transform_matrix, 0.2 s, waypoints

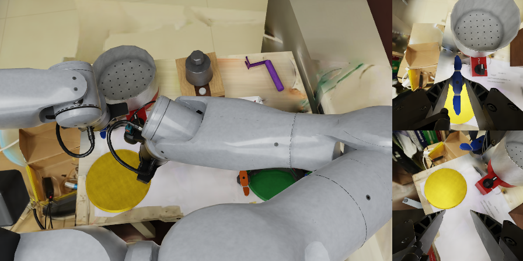R 301 -55 97, 18 34 -92, 90 -43 1, 50. L 389 48 114, 26 12 -96, 17 -98 -8, 30. Camera -19 -193 876, 44 3 -90, -8 -99 -7
right matrix: 0.392 0.903 0.176 0.301 0.836 -0.429 0.341 -0.055 0.384 0.013 -0.923 0.097; gripper: 0.050
left matrix: 0.949 0.175 0.264 0.389 0.147 -0.982 0.121 0.048 0.280 -0.076 -0.957 0.114; gripper: 0.030

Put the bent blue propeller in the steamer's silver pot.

right matrix: 0.367 0.917 0.154 0.306 0.853 -0.398 0.338 0.010 0.371 0.008 -0.928 0.077; gripper: 0.044
left matrix: 0.956 -0.015 0.292 0.454 -0.047 -0.994 0.101 0.047 0.288 -0.111 -0.951 0.135; gripper: 0.018
